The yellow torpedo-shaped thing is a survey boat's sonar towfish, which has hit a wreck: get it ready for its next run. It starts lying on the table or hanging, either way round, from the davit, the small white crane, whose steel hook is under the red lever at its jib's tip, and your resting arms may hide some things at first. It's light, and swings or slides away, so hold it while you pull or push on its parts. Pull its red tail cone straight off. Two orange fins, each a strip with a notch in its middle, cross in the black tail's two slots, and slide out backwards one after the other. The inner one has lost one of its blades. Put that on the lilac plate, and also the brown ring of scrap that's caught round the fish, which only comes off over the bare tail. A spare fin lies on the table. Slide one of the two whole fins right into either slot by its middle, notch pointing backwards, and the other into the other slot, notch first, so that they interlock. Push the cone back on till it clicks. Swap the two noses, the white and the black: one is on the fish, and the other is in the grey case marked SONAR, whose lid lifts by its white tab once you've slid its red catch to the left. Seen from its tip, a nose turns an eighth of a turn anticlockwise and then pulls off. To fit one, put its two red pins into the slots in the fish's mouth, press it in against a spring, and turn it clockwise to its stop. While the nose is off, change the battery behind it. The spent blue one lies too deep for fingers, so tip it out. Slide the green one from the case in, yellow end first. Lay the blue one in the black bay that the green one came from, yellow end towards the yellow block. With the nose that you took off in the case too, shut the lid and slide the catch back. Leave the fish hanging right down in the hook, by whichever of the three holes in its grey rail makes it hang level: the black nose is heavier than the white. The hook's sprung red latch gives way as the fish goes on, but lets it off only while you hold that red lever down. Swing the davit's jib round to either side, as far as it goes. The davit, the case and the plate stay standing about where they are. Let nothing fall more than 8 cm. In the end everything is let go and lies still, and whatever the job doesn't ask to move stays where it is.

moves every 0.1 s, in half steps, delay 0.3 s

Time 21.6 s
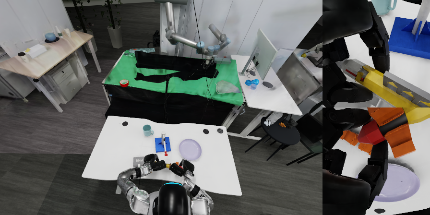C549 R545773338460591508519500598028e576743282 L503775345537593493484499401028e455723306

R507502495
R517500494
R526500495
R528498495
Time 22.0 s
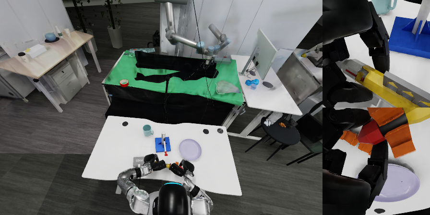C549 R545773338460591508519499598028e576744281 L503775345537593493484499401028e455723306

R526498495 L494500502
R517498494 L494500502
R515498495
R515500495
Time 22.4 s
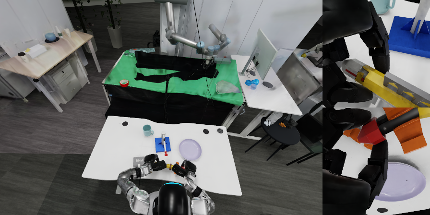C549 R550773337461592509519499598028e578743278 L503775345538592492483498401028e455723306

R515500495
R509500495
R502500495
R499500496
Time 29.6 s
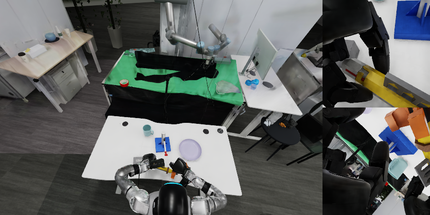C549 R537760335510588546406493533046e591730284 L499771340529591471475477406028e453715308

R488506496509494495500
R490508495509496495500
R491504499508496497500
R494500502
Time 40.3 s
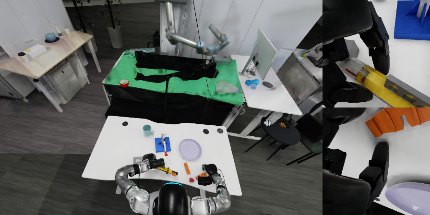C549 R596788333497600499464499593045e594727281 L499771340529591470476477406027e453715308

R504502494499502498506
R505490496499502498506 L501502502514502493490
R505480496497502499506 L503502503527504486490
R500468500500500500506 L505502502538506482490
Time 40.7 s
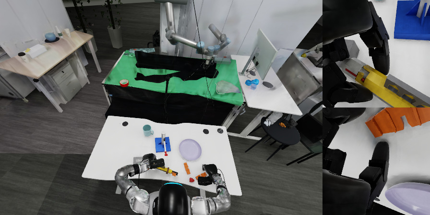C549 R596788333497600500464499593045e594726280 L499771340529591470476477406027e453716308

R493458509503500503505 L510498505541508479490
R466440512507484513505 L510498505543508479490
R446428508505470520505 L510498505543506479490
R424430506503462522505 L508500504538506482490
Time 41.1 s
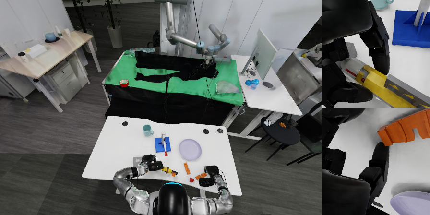C549 R600787329502600493466507594047e596724278 L498772341535592484474493404027e451718305

R408440509503462522505 L507500502533506486490
R406448510503466520505 L508502499529506486490
R408452511503470516500 L508504497527504486490
R404454510503470516500 L508504497525504487490
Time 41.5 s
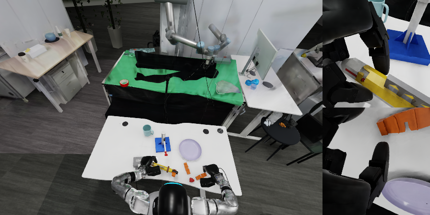C549 R594778328498600491453507588047e599718276 L499772342544589506472520406027e449721300

R401454513503470516500 L508504497525504487490
R429462514507478513500 L507504495516504490490
R429464514504480511500 L504504492506504494490
R419466511504476511500 L504504492
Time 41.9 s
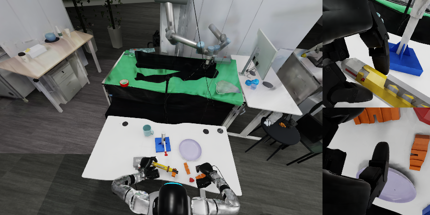C549 R580773326493599486439507579048e600715276 L499772343551584520472538412027e449724298

R402462511503470514500 L503506490
R426470507505478513500 L501506491
R426472507504478511494 L503506490
R419472505502474512494 L504504492
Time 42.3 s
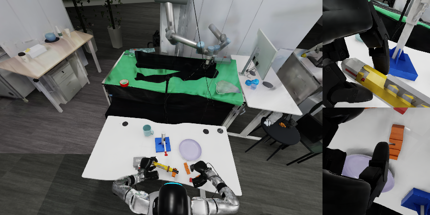C549 R570769327492598483430506571048e599716277 L500772343554581524472544415027e450726297

R400468505502468512500 L502502495
R429474504503476509500 L503500497
R429476502503474509500
R424476501501472510500
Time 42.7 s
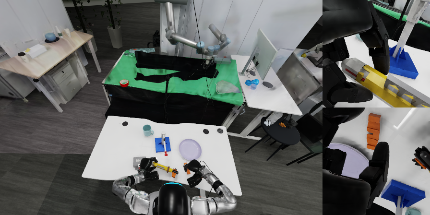C549 R557767326490597479420505560047e597719281 L500772342554581523472543414027e449726297

R413472501502468512500
R434476500503474509500
R445480500503478509500
R449480501505480509500
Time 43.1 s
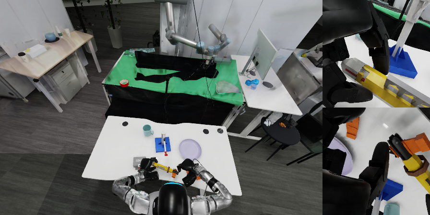C549 R548765326490597476414504551046e595722285 L500772342554581523472543414027e449726297

R452480502505480509500
R458480502505482509500
R463480502505484509500
R465480504505486509500
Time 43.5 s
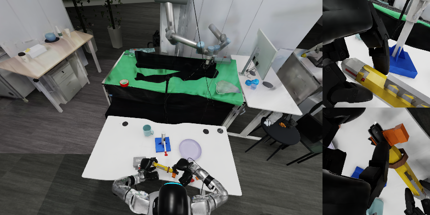C549 R540765325491596473409504542046e592725289 L500772342554581523472543414027e450726297

R465480504505486509500e485512512
R465480504506486511500e485512512
R467478507508488510500
R475478509507490508500
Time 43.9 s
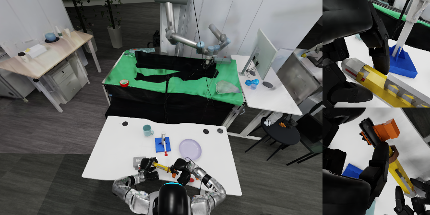C549 R537765324493595471407504537046e590726292 L500772342554581523472543414027e450726297

R477476508509492507500
R483478506507494508500
R483478506508494510500
R480478505508494510500
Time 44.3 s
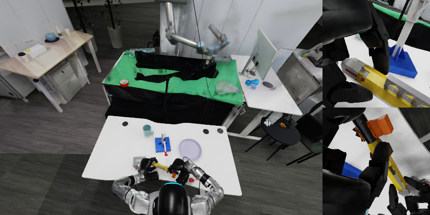C549 R535765324493595470406504533046e588728293 L500772342554581523472543414027e450726297

R482478504508494510500
R485482505507496508500
R489486504505496507500
R492492503
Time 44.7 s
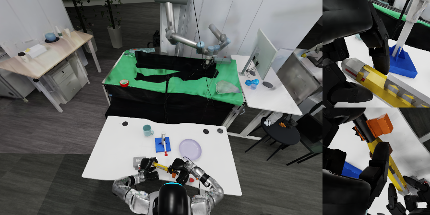C549 R534764324493595471405503532046e588728293 L500772342554581523472543414027e450726297

R496496501
hold
hold
hold
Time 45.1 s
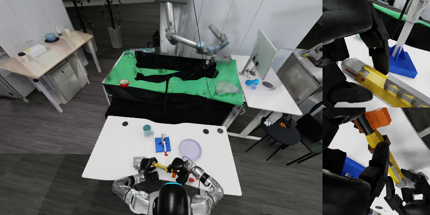C549 R532762325490596473405499531046e588727293 L500772342554581523472543414027e450726297

hold
R501514496501502497500
R499524492506502498500
R499528490505502496500
R498526488505500496500
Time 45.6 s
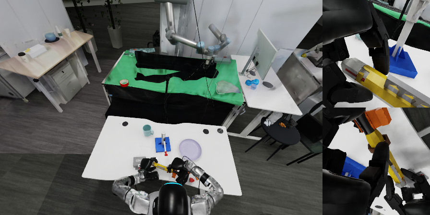C549 R532762325490596473405498531046e588728293 L500772342554581523472543414027e450726297

R499522490
R498522488
R498520488501500497500
R499518490
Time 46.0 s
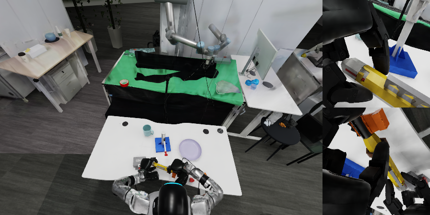C549 R532766324490597476405498532046e588729292 L500772342554581523472543414027e450726297

R501518491
R499516492
R499516492499500498460
R499512492499500498460
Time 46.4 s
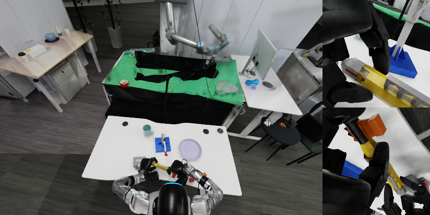C549 R532768323490597477406498533046e587730291 L500772342554581523472543414027e450726297

R500510494499500498466
R502506493499500498481
R502506493499498498481
R502506493499498498481
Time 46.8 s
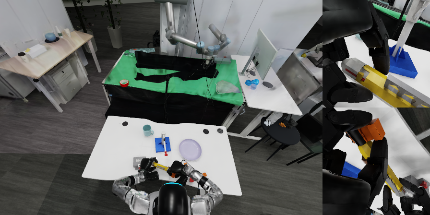C549 R531769323490597478406498533023e587731291 L500773342554581523472543414027e450726297

R502506493
R502506493
R502504495
R501504496
R501502497
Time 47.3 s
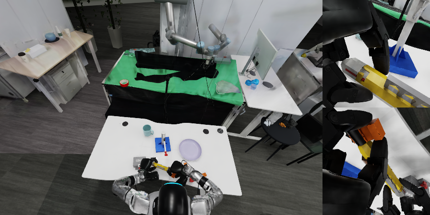C549 R531770322490597478406498533023e587731290 L500773342554581523472543414027e450726297

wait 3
R509502495
R516500492
R531500487
R540502486 L495500504
R538500489 L495500504
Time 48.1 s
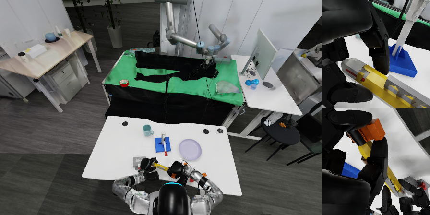C549 R532770322491597478405498532023e588730290 L500773341554581522471543414027e450726297

R530498494 L495500504
R525496498 L496500501
R519496500
R515496501
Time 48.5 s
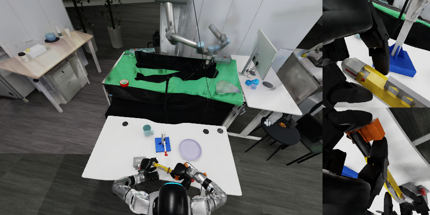C549 R538771319492597477405500531023e591728287 L500773342555581522471543414027e450726297

R513494502502504506490
R514494504504504505490
R515494505503504503490
R507494508503504503490
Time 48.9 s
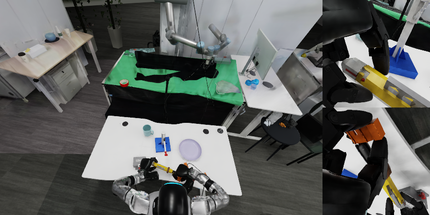C549 R542771317493597476405501530023e593726285 L500772342554581523472543414027e449726297

R503494509503504503490
R501494508501506504490
R501494510501504504490
R500494511503504503490
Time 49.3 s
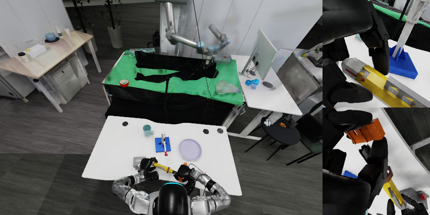C549 R544771316493597476405501530023e594725284 L500772342554581523472543414027e449726297

R500496511503504503490
R499496509503504503490
R499496504
R499498503
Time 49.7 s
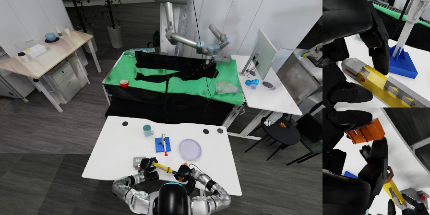C549 R544771316492597477405500531023e594725284 L500772342554581523472543414027e449726297

hold
hold
hold
hold
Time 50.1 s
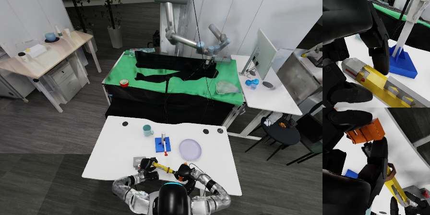C549 R544771317491597477405499532023e595724284 L500772342554581523472543414027e449726297

R535478515503510503490
R570456531507522508490
R583450543511526507490
R568456548511526507490
R560462551510524505490
R560468557511526502490
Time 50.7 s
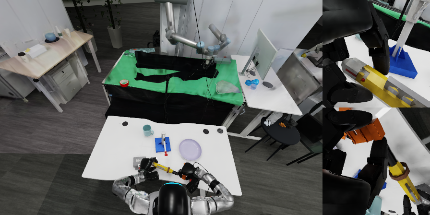C549 R552767320489597481408497540023e597720282 L500772342554581523472543414027e449726297

R560472564513528500490
R557478565512530498490
R554484570513532493490
R549490574514534493490
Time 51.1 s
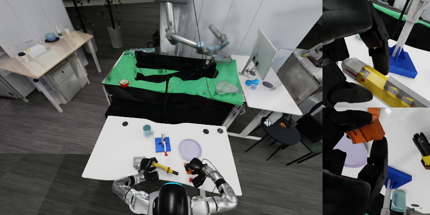C549 R563761330484598489416492554023e598716282 L500772342554581523472543414027e449726297

R543496561512528492490
R541506564511532488490
R538510572512536485490
R528508556509528488490
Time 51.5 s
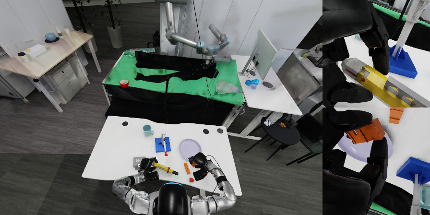C549 R570759341485599499426490567023e597717285 L500772342554581523472543414027e449726297

R525518553509530484490
R520528559509534482490
R511538568511540477490
R513544567510542475490
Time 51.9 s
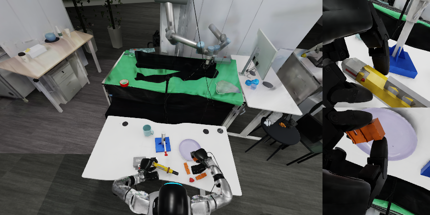C549 R573761351491599506437489577023e594721289 L500772342554581523472543414027e449726297

R505552557508542474490
R503550550507540477490
R504536535505530479490
R505528528506524481490
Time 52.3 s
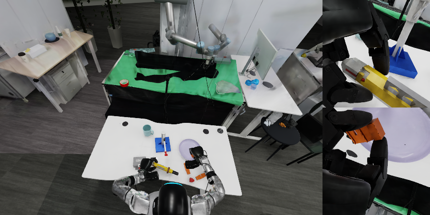C549 R571769360500599511453490587023e588726294 L500772342554581523472543414027e449726297

R502524523505518483490
R495522521505516485490
R500514517504512486490
R504512511502506489490
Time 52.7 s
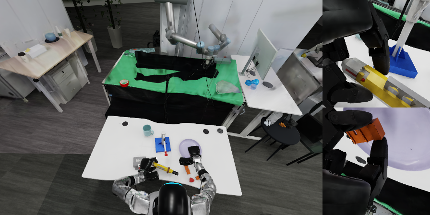C549 R569777366511599512468492595023e580731299 L500772342554581523472543414027e449726297

R505510509503500490490
R503510508502498493490
R499510509502496495490
R499504509502496495490
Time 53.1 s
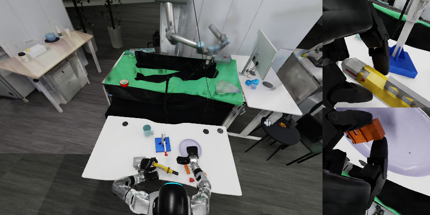C549 R569781368516598511476492597023e574733302 L500772342554581523472543414027e449726297

R500504506502496495490
R500502506502496495490
R496500508502496495516
R496496508502496495516
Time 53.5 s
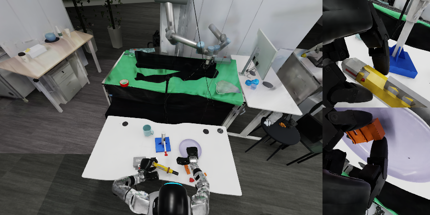C549 R569783368516598512476492597023e572733303 L500772342554581523472543414027e449726297

R496492508502496495514
R496492508502496495509
R496492508502496495507
R496492508501496497506
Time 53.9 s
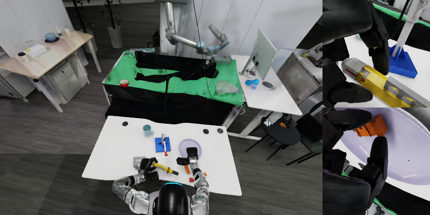C549 R569784368517598512476492597025e571734303 L500772342554581523472543414027e449726297

R498494505501496497505
R499496504501496497505
R501498502501498497505
R503500501499500498505
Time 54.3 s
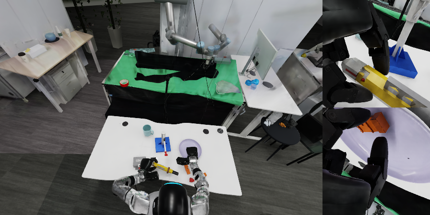C549 R569784368517598513475492597028e571733303 L500772342554581523472543414027e449726297

R503500501500500500505
R502500499500500500505
R498500501500500500505
R500500500500500500505
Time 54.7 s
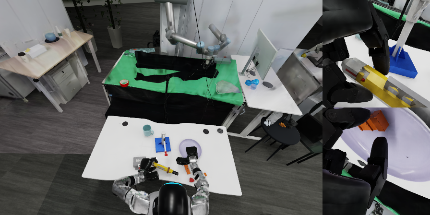C549 R569783369518597513474492596028e571733303 L500772342554581523472543414027e449726297

R500502500500500500505
R499500498500500500505
R500500500500500500505
R500500500500500500505
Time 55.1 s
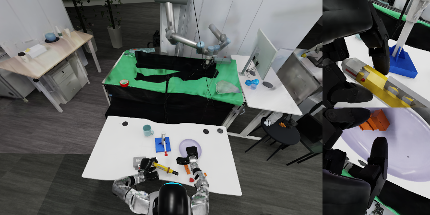C549 R569783369518598513474492596029e571733304 L500772342554581523472543414027e449726297

R501502497498500501505
hold
hold
hold
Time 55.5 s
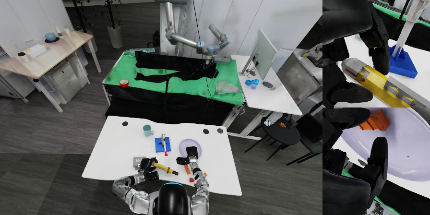C549 R569783369518597513474492596029e571733304 L500772342554581523472543414027e449726297

hold
R499488498 L508500504512488498490
R497478499 L515498505524476496490
R497468499 L522496507534470494490
R493466498 L519490512539468497490
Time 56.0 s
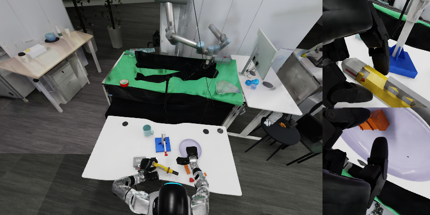C549 R569783369518598513474492596029e571733303 L500773342554581524473544414027e450727297

R487452486501508508500 L517490513539468497490
R476438474500514517500 L513492512538468499490
R478444480500514517500 L506492511528478501490e533538474
R466448476500514519500 L501494508516488503490e516526473
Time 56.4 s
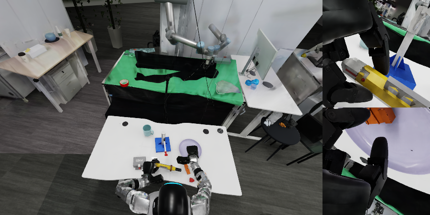C549 R568778368517598512474493596029e575732302 L505773342552573545489558419027e455733295

R458456464498516520500 L496492508510496503490
R453452455499518522500 L500490506507500502490
R446460453501516521531 L503494501
R441470453501516521531 L504498499
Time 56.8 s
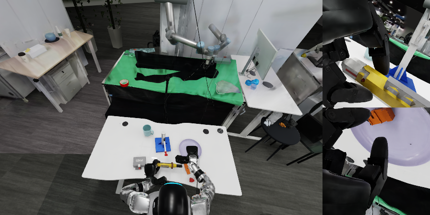C549 R564770363509599508482494598029e579733298 L506773343545566560499568426027e460739291

R436480450500514519526 Le504510482
R431488454500512519517 Le504510480
R432496456500512519511 L499496503
R434502462500510517508 L499494504
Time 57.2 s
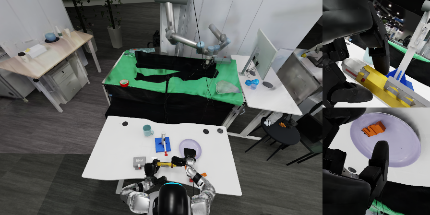C549 R554765355497600506492494600046e579735296 L506772344545565561499569428027e460740290

R457500473500508511507
R462504483499506509506
R465504491501504508506e465522491
R462506494501504510505e461524486 Le505508483
